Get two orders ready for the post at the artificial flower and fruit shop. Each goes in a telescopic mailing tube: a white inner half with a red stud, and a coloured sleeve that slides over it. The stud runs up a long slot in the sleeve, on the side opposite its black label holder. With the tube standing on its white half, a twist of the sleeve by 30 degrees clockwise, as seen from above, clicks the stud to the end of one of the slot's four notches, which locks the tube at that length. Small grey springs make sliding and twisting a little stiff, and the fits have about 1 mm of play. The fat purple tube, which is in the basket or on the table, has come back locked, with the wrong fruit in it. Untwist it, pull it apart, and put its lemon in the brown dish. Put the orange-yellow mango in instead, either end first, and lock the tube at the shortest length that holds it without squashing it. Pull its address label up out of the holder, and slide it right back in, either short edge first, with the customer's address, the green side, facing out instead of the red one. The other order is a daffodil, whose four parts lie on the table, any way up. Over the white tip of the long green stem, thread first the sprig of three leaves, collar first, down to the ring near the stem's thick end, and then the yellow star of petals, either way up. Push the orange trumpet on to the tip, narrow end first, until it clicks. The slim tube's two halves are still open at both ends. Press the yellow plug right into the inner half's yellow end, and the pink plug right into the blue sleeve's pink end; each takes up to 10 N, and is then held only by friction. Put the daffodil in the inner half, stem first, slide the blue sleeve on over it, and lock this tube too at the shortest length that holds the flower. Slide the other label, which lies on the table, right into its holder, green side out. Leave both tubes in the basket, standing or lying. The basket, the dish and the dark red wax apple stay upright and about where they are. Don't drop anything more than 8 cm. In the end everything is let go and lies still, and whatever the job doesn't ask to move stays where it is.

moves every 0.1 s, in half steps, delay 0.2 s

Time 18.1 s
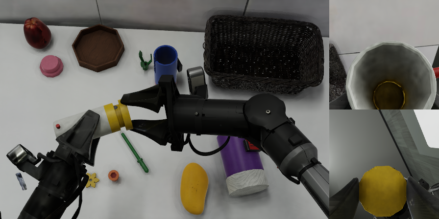C565 R480655318404524516514588454051 L468654315542493590504401490047

R468490448495476506490 L543514482497518510490
R468492450495476506490 L541514483497518510490
R468492450497478506490 L539512483497518508490
R468492450497478506490 L537510483499516508490
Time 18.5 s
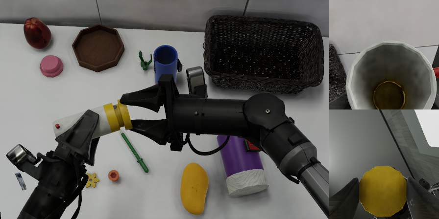C565 R480654318404524516514587453051 L468654315542493590503401490047

R470494452497478506490 L537510485499516508490
R475496462498482504490 L529506488499512506490
R477498468498484504490 L523504490498510504490
R480498474500486502490 L519502492500508504490
R482500475500488502490 L515502493500506504490
R484500481500490502490 L512502495500506502490
R487502487500492502490 L510500497500504502490
R489502491502494500490 L506500500500502500490
R489502493502494500490 L504502500
R489502491502494500490 L506502500
R489502491502494500490 L508504499
R489502491500494500490 L508504497
